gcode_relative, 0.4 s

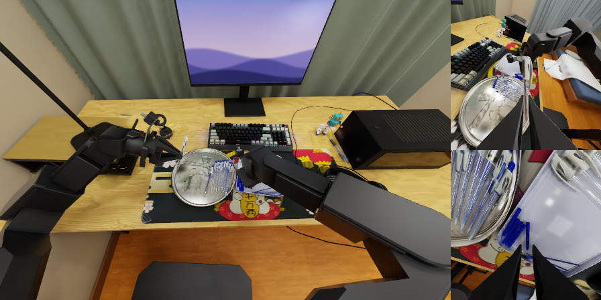R 553 -246 31, -1 1 -100, 50 -86 -1, 18. L 560 -13 197, 0 -93 -38, -92 -15 37, 7. Base. Camera 298 -162 594, 58 2 -81, 4 -100 0

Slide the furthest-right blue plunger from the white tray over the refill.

T1 G91 G1 X0.0 Y-0.4 Z-9.4 A0.0 B0.0 C0.0 S18.7
T2 G91 G1 X0.0 Y0.0 Z0.0 A0.0 B0.0 C0.0 S0.0
